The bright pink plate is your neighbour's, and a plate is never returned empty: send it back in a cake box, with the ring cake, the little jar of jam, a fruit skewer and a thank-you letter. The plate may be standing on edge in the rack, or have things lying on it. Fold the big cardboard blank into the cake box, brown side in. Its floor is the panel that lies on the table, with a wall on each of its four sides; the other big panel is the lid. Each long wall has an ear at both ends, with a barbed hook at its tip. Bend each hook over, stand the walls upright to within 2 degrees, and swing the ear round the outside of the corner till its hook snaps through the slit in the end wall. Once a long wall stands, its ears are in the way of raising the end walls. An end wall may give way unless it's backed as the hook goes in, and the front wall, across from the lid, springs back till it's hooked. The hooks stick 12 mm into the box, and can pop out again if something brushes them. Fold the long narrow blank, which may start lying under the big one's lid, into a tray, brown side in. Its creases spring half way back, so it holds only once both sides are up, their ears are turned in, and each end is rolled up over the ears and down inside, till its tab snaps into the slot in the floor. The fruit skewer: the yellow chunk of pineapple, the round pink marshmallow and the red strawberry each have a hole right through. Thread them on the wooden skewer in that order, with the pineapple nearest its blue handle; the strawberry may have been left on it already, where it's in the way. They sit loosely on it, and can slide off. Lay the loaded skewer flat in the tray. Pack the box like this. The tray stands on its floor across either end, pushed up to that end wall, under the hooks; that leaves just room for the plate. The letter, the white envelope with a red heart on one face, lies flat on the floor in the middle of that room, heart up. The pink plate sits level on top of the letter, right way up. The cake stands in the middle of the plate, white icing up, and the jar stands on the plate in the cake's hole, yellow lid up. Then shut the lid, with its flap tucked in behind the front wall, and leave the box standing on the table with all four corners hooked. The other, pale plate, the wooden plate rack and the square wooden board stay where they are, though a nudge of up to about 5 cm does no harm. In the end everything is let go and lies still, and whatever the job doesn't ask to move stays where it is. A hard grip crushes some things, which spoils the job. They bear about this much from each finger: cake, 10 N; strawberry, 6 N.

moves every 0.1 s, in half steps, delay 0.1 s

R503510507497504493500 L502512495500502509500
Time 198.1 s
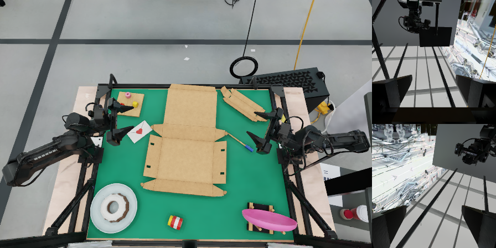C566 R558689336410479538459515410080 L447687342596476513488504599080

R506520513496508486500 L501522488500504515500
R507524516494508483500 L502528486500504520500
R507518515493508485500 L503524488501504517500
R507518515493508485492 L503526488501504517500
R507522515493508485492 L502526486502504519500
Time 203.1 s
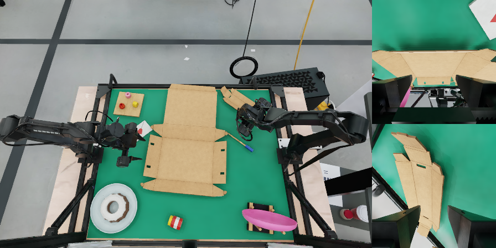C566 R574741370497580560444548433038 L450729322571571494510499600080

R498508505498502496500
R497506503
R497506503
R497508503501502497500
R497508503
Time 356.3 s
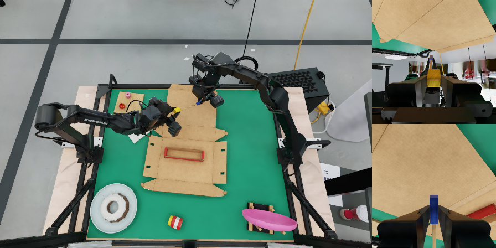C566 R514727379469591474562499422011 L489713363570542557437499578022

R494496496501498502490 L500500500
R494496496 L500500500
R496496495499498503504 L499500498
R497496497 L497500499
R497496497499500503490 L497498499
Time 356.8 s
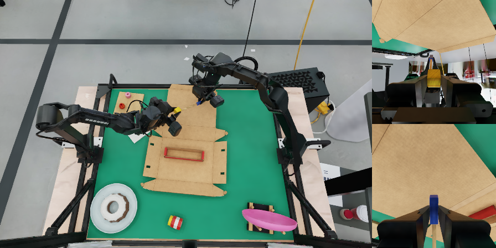C566 R514728379469591474562499422011 L489713362571542557437499578022

R495494498
R497496497501500502504
R497496497 L497498497
R497496499501500502490 L494498496
L495496494
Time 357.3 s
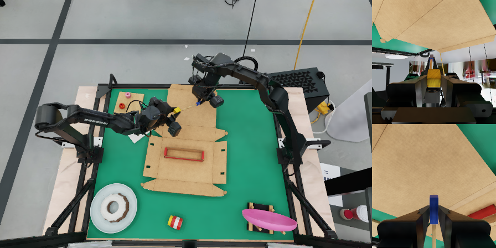C566 R513727378468591474563499422011 L488713362571542557438499578022

R500500500500500500504 L493498494
L496500495
R501502502500500500490 L498500496
R503502503 L501496493
R502502499499500498504 L502496490
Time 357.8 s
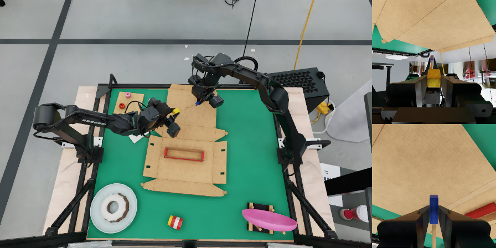C566 R513727378467590473563500422011 L488713361570542557438499578022

R502502499499500498490 L503496492
L503496492
L503496492
L502498495
L503498501
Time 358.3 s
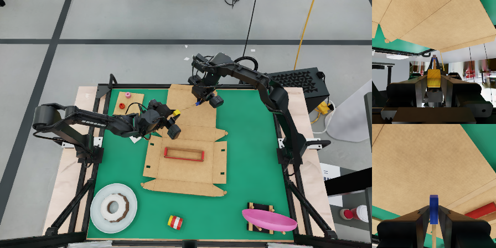C566 R513727378467591473563499422011 L488712358571542557438499578022

L504502505
L507502506
L508502503
L506500504
L504502505
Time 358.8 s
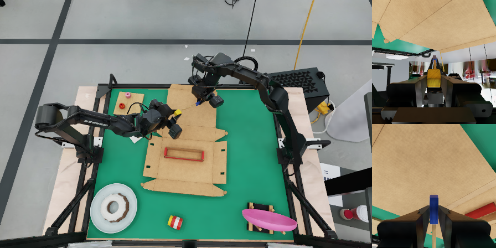C566 R513727378468591473563499422011 L490713359570542557437499578022

L507502506
L506502504
R497498499501500502504 L507502506
R497498497 L506500504
R497498497501498502490 L506500504
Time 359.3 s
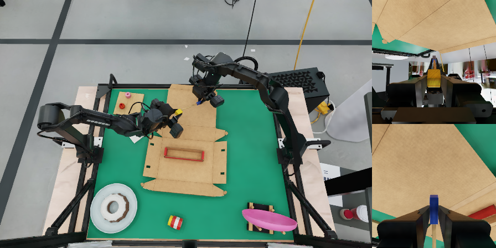C566 R514728379469591474562499422011 L491714361570542557437499578022

R494496496 L507500506
R494494496499498503504 L508502508
R493492494 L500500500
R492492492499500503490 L500500500
R496494495
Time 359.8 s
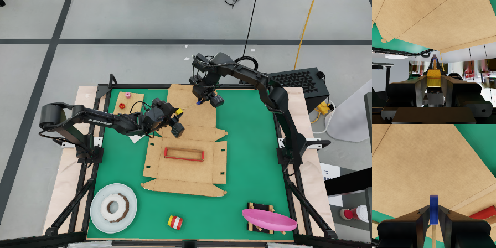C566 R514728379469591474563499422011 L491714361571542557437499578022

R497496497499500503504 L500500500
R494494496 L497498499
R495496498499498503490 L497498497
R497496497
R497494497501498502504
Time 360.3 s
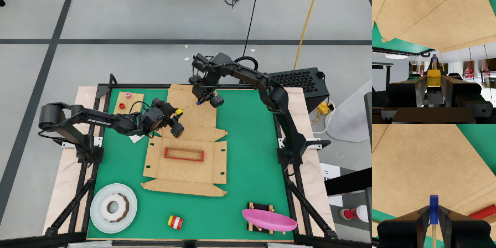C566 R513728379468591473562499422011 L491713361571542557437499578022

R497496497
R497498499500500500490 L497498499
L496498495
R497498499501500502504 L493498494
L491498495
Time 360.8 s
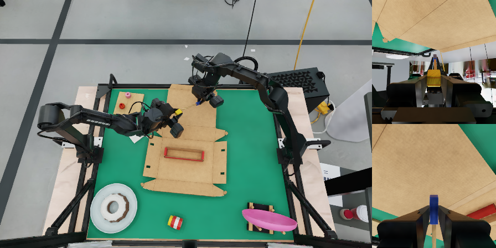C566 R513727378468591473563500422011 L491713360571542557438499578022

R503500501500500500490 L494498496
L497494497
L496492500
L496490502
L496488502
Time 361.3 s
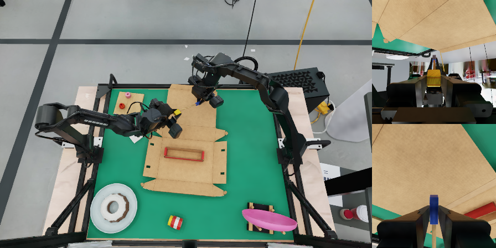C566 R513726378467590473563500422011 L489712360570542557438499578022

L496490500
L496490500
L497490499
L497494499
L501496502
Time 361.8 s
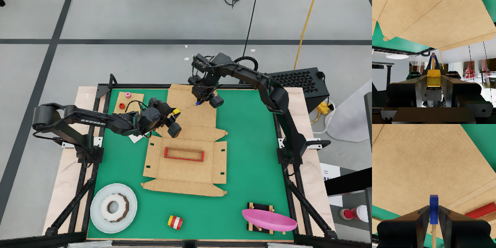C566 R513727378467591473563500422011 L489710360570542557437499578022

L504502505
L507502506
L507502506
L505500502
L505500502
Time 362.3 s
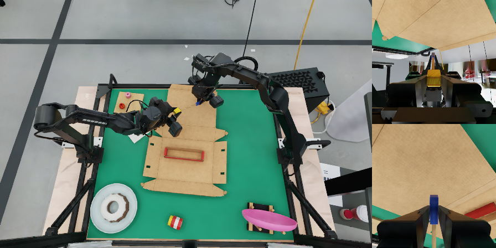C566 R513727378467591473563500422011 L490711361570542557437499578022

L506502504
L507502506
L507502506
L506502504
R497500499500500500504 L506502504
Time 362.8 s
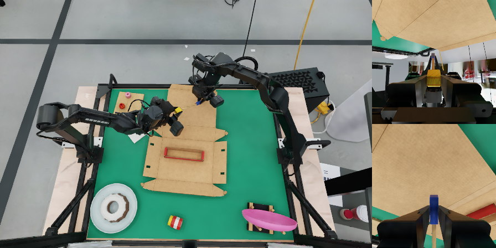C566 R513727379468591474563500422011 L491712362570542557437499578022

L506502504
R497498497498500501490 L507500506
R496496495 L509502505
R496496495499498503504 L500500500
R493496494 L500500500
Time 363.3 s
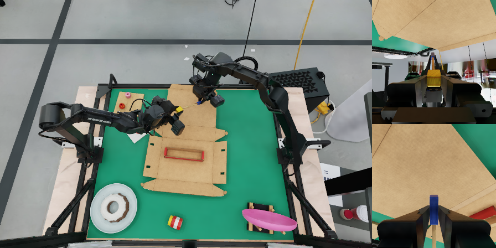C566 R514728379469591474562499422011 L492712363570542557437499578022

R496496495499500503490 L498500501
R497494497 L498498501
R496496495501498502504 L497498497
R497496497
R497494499499500503490
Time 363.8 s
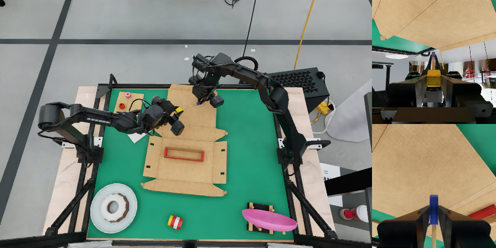C566 R513727379468591473563499422011 L492711362571542557438499578022

R497496499
L497500499
L494500496
R497498499500500500504 L493500494
L491498495
